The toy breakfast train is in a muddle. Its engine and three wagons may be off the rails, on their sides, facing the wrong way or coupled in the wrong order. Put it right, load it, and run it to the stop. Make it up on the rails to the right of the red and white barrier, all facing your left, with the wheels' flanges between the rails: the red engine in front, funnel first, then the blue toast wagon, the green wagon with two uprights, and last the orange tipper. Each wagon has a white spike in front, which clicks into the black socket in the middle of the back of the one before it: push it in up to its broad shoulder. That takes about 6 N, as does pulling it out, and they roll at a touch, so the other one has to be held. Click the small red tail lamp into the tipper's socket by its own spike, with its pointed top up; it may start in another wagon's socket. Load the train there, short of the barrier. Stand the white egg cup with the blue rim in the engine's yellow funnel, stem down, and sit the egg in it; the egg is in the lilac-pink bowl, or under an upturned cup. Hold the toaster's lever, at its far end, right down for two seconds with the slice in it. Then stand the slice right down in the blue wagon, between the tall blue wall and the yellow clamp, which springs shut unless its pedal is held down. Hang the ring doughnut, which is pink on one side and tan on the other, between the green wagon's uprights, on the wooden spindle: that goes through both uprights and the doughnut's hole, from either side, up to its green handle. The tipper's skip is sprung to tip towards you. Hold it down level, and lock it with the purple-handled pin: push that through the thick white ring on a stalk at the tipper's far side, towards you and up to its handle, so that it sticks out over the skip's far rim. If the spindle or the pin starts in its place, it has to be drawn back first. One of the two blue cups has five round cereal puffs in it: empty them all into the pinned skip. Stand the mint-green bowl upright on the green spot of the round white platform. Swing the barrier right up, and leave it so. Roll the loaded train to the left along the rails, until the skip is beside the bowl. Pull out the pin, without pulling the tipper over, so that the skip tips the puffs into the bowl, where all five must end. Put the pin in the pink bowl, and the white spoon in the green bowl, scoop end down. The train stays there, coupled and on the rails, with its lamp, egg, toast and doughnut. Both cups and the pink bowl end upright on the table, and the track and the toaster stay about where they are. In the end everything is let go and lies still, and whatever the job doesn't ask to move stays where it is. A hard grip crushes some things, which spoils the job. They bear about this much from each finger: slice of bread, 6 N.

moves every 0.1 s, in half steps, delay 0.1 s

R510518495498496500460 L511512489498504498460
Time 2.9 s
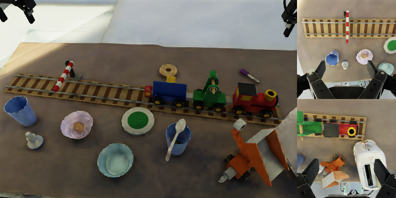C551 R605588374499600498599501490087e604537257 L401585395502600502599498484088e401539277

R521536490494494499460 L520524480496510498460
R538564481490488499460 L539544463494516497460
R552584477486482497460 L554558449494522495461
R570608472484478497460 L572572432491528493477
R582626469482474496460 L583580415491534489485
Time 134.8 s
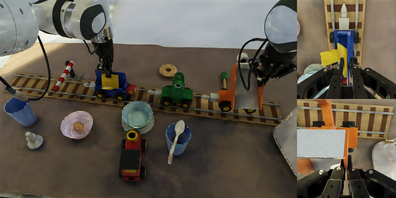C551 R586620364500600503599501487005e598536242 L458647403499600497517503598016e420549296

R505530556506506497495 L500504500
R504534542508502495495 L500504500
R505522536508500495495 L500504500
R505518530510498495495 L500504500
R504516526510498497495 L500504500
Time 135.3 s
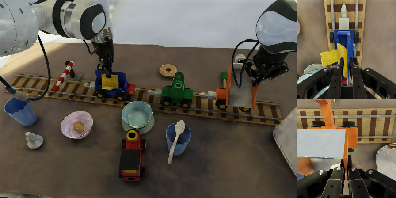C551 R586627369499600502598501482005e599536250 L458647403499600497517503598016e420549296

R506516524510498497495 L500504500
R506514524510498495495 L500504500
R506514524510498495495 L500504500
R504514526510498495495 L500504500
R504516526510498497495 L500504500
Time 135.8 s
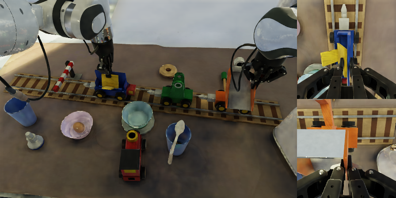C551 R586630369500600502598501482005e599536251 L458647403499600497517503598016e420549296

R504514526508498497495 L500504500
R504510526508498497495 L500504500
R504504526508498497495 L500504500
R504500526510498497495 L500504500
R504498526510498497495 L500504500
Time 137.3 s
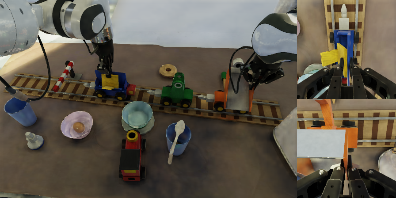C551 R586632370500600504598501482005e600536252 L458647403499600497517503598016e420549296

R503498514506498497495 L500504500
R503498514 L500504500
R503498514 L500504500
R503498514 L500504500
R503498514 L500504500
R505498512 L500504500
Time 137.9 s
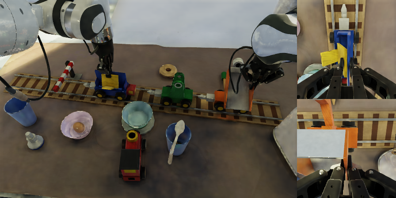C551 R586632371500600505598501482005e600536252 L458647403499600497517503598016e420549296

R505500508 L500504500
R502500504 L500504500
L500504500
L500504500
L500504500
L500504500
L500504500
L500504500
L500504500
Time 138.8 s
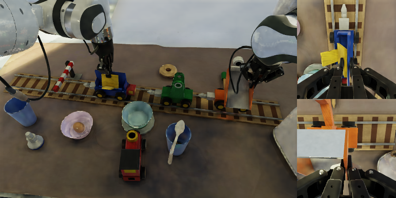C551 R587632372501600507599500483005e599536252 L458647403499600497517503598016e420549296

L500504500
R498506502 L500504500
R494512505 L500504500
R494512505 L500504500
R492514505 L500504500
R493514507 L500504500
R494512505 L500504500
R492514505498500500495 L500504500
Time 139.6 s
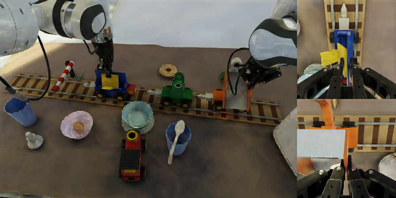C551 R586634373501600507599500484005e600537253 L458647403499600497517503598016e420549296

R492514505 L500504500
R492512505 L500504500
R492508505 L500504500
R494504505 L500504500
R496500504 L500504500
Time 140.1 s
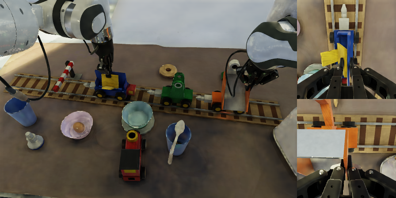C551 R585637373501600506599500485005e600537254 L458647403499600497517503598016e420549296

R496498502 L500504500
R496498502 L500504500
R496498502 L500504500
R496498502 L500504500
R496498502 L500504500
R496502504 L500504500
R497504506 L500504500
R497508506 L500504500
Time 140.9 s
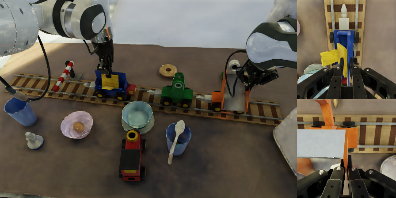C551 R585637373501600506599500484005e600537255 L458647403499600497517503598016e420549296

R496512504 L500504500
R496514504 L500504500
R496516502 L500504500
R496514500 L500504500
R498514500 L500504500
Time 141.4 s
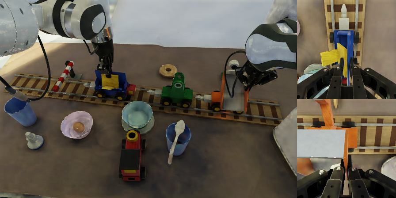C551 R585638374501600506599500484005e600537255 L458647403499600497517503598016e420549296

R498514500 L500504500
R498514500 L500504500
R498514500 L500504500
R498514500 L500504500
R500514500 L500504500
R500514498 L500504500
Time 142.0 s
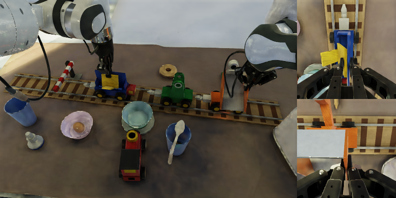C551 R585638374501600507599500484005e600537256 L458647403499600497517503598016e420549296

R502512498 L500504500
R502510498 L500504500
R504510498 L500504500
R504510498 L500504500
R504510498 L500504500
R504510498 L500504500
R504510498 L500504500
R504510498 L500504500
R504510498500500498524 L500504500
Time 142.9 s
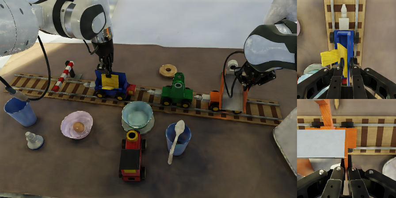C551 R584638374501600507599500484005e600537256 L458647403499600497517503598016e420549296

R502510498500500498524 L500504500
R502510498500500500523 L500504500
R499508494498500500512 L500504500
R499504492 L500504500
R499500490 L500504500
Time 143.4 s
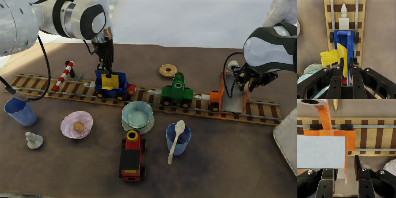C551 R585640375501600507599500484028e600537257 L458647403499600497517503598016e420549296

R497496490 L500504500
R497496490 L500504500
R499496490 L500504500
R499496490 L500504500
R499496490 L500504500
R497490492 L500504500
R495482492 L500504500
R497482492 L500504500
R497484492 L500504500
R499466490 L500504500
R499448486 L500504500
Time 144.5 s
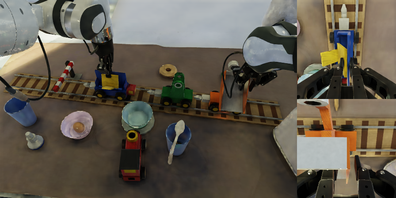C551 R584639376501600507599500484028e600537257 L458647403499600497517503598016e420549296

R498422482 L500504500
R498404476496500502500 L500504500
R478400452496490504500 L500504500
R456404428497478506500 L500504500
R415432399497460510500 L500504500
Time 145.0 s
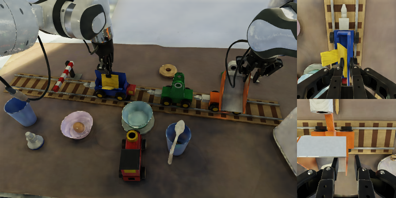C551 R584628376502600508599499485028e599537254 L458647403499600497517503598016e420549296

R387456377497448512500 L500504500
R360478392499438512500 L500504500
R346490413499432512500 L500504500
R340494456501432512500 L500504500
R337496496501434514500 L500504500
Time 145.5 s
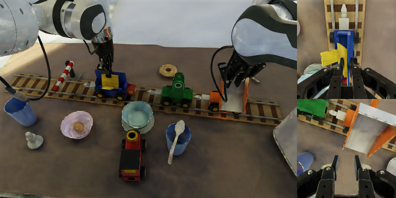C551 R561621363496600508598502520028e596536244 L458647403499600497517503598016e420549296

R336502528501436516500 L500504500
R330508551500434518500 L500504500
R329524565500434518500 L500504500
R332536575500432518500 L500504500
R340552580503432516500 L500504500
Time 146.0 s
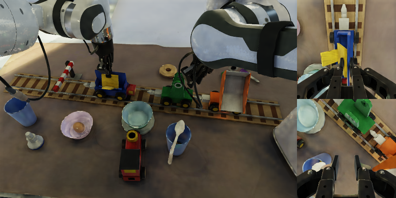C551 R532622367488599509582505557028e594538255 L458647403499600497517503598016e420549296

R349560585505432514500 L500504500
R357570589507434511500 L500504500
R363576590509436511500 L500504500
R369578588509438511500 L500504500
R375576585509440511500 L500504500
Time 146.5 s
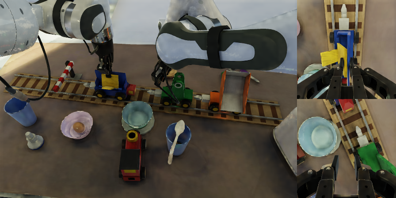C551 R506636382478597507552505585028e588548280 L458647403499600497517503598016e420549296

R388564578509446511500 L500504500
R400552571509452511500 L500504500
R419536557507462509500 L500504500
R434522546507468509500 L500504500
R454504530503478508500 L500504500
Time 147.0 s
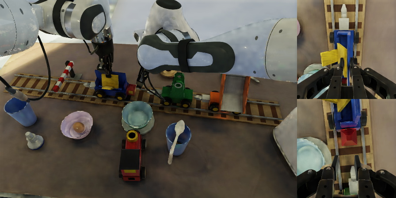C551 R489651394472596506525501597028e581565298 L458647403499600497517503598016e420549296

R473492516501486506500 L500504500
R486484505500490504500 L500504500
R492480499498492502500 L500504500
R494482495498492500500 L500504500
R493484493498492500500 L500504500
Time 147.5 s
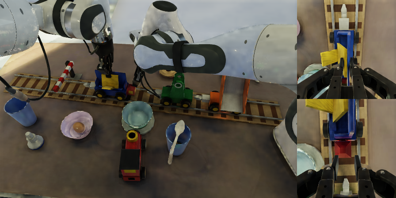C551 R485653398470595507520499598028e579570301 L458647403499600497517503598016e420549296

R495486490498492500500 L500504500
R495488490496494500500 L500504500
R497488492496494500500 L500504500
R497488492496494500500 L500504500
R497488492496494500500 L500504500
R497488492496494500500 L500504500
R497488492496494500500
R495488492498494502500
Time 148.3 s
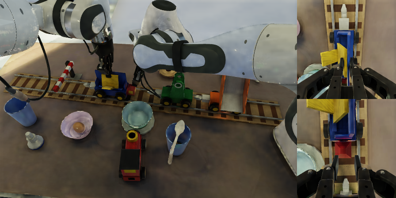C551 R485652398470595507519499598028e579570301 L458647403499600497517503598016e420549296

R495492494 L500504500
R500496496
L500504500
L500504500
L500504500
L500504500
L500504500
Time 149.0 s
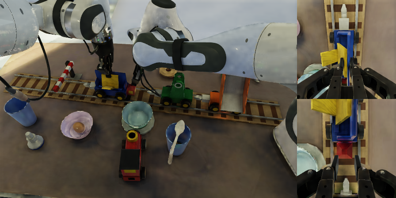C551 R484651398470595506517499598028e579570301 L458647403499600497517503598016e420549296

R502502496
R500502496 L500504500
R500502496 L500504500
R500502496 L500504500
R500500496
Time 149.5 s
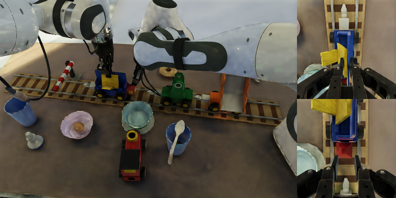C551 R484651398469595506517500599028e579570302 L458647403499600497517503598016e420549296

R500500496 L500504500
R494516497498500500524 L500504500
R490530495498500500524 L500504500
R484546497498502500522 L500504500
R482552500500502500510 L500504500
R480542504 L500504500
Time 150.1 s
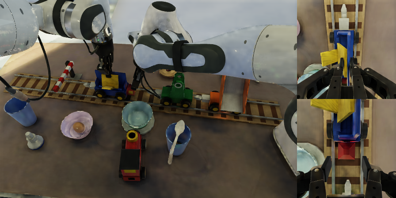C551 R484655396470595503517502599052e579571302 L458647403499600497517503598016e420549296

R481534508 L500504500
R483528512506502499500 L500504500
R485522513506502499500
R487518515506504499500
R489518517508504499500
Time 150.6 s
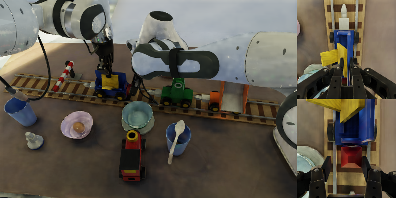C551 R481661395469595502516504599052e578574304 L458647403499600497517503598016e420549296

R490518519508504499500
R489520517508504497500
R489520517508502497500 L500504500
R489514517508502497500 L500504500
R492508519508504497500
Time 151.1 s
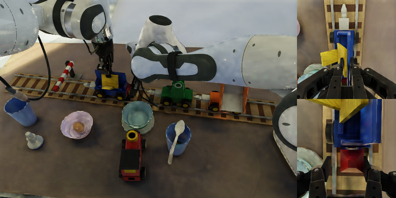C551 R481664395469595502516504599052e577576305 L458647403499600497517503598016e420549296

R494504521508504497500 L500504500
R494502521508504497500
R494502521508504497500 L500504500
R494502519508504497500
R494502519508504497500 L500504500
R493502517506502497500 L500504500
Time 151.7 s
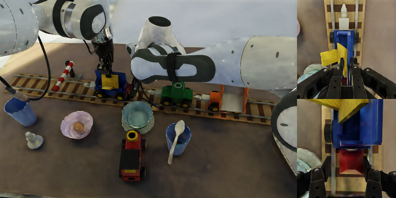C551 R480665395469595502516503599052e577576305 L458647403499600497517503598016e420549296

R493502515506502497500 L500504500
R495502514506504497500 L500504500
R497502514
R497502512
R497502512
R497500512
R497500512 L500504500
R497500512
R497500512
R497500512
